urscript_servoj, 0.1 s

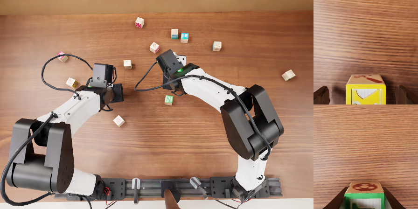R joints 32 119 78 -30 15 34, 406 -44 20, 40 -4 -92, -8 -100 1, 29. L joints -8 98 49 -17 -6 -12, 358 218 21, 41 4 -91, 9 -100 0, 64. Camera 64 30 787, 30 1 -95, -1 -100 -1
servoj([0.5592, 2.0835, 1.3671, -0.5213, 0.2552, 0.5864]) # right
rq_move(176) # right
servoj([-0.1387, 1.7163, 0.8546, -0.3026, -0.1064, -0.2153]) # left
rq_move(82) # left

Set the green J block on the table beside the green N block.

rq_move(104) # right
rq_move(190) # left
